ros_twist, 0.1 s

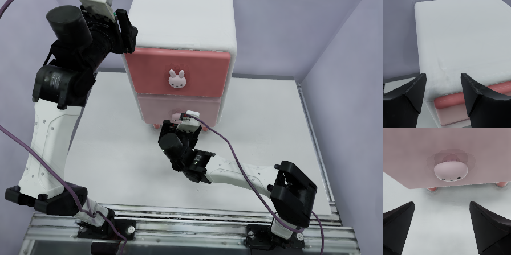R 323 71 202, 96 11 -26, 4 -96 -28, 78. L 424 200 539, 97 -23 -3, -23 -97 0, 50. Camera -89 15 894, 52 0 -85, 4 -100 2

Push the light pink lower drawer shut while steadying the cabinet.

right_twist: {linear: {x: -0.001, y: -0.004, z: -0.008}, angular: {x: 0.00, y: 0.00, z: 0.00}}
right_gripper: {position: 0.078}
left_twist: {linear: {x: -0.001, y: 0.005, z: 0.003}, angular: {x: 0.00, y: 0.00, z: 0.00}}
left_gripper: {position: 0.051}
